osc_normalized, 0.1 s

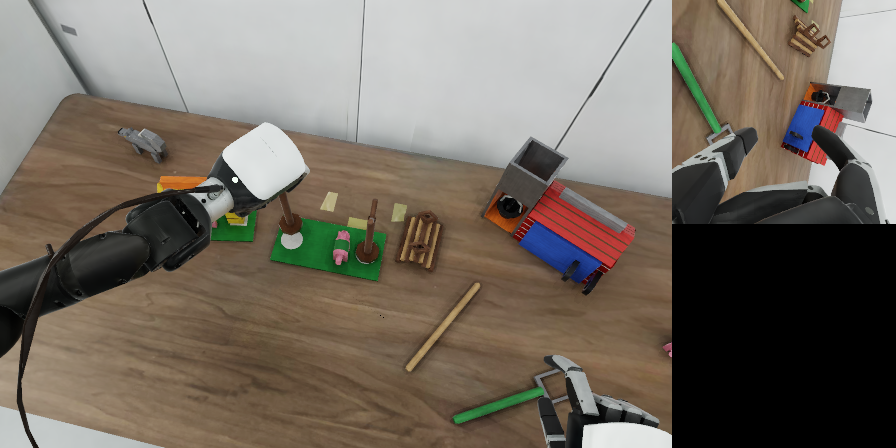R 328 -260 173, 73 19 -65, 64 14 76, 47, tips -10 121 180, -8 189 174, -12 129 110, -34 125 105, -51 127 109. L 544 130 132, 22 5 -97, 63 -77 10, 11, tips 50 141 168, 46 173 161, 41 132 105, 62 129 97, 78 128 96. Camera 169 -42 764, 46 10 -88, 22 -98 0

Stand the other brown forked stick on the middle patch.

[0.000, 0.000, 0.000, 0.000, 0.000, 0.000, 0.01, 0.000, 0.000, 0.000, 0.000, 0.000, 0.000, 0.000, 0.000, 0.000, 0.000, 0.000, 0.000, 0.000, 0.000, 0.000, -0.015, -0.011, -0.005, 0.015, -0.007, 0.002, 1.00, 0.000, 0.000, 0.000, 0.000, 0.000, 0.000, 0.000, 0.000, 0.000, 0.000, 0.000, 0.000, 0.000, 0.000, 0.000]
